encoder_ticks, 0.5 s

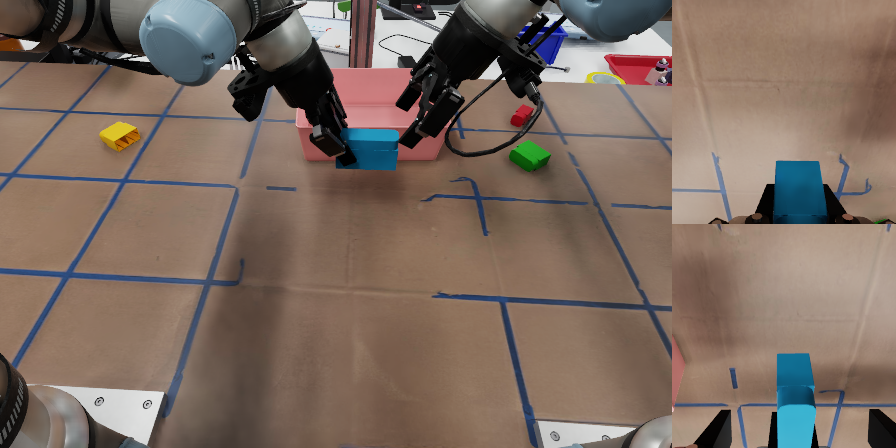R joints 97 -91 112 -116 -62 97, 441 -60 238, -1 47 -88, -100 -1 0, 88. L joints -103 -96 -115 -52 63 -105, 441 17 189, 1 -47 -88, 100 1 0, 31. Camera -73 11 588, 67 3 -74, 6 -100 1
3152,1017,3326,730,1337,3157,88,881,961,739,1453,2764,858,31

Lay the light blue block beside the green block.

3162,1033,3341,695,1336,3168,75,881,961,739,1453,2764,858,0
